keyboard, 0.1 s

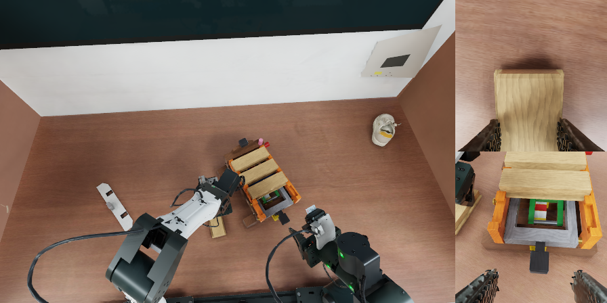R 195 676 140, -41 58 70, 86 1 50, 50. L -55 837 235, -10 98 19, 97 5 25, 38. Camera 865, -1 88 48, 100 1 0

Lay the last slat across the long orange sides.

L> d6 r11 s7 e7 x38
